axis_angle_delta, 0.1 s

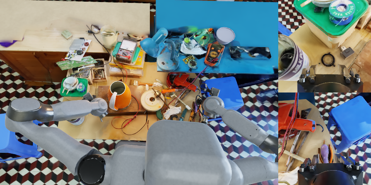R 435 -324 118, 36 -9 -93, -26 -97 0, 40. L 368 400 55, 25 40 -88, 74 -66 -9, 56. Camera 16 59 1258, 37 1 -93, 8 -100 2

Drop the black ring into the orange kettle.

right position: 0.0 0.0 0.0; gripper: 4.0
left position: 0.2 0.1 -0.1; rotation: 0.21 -0.84 -0.50 0.1; gripper: 5.6
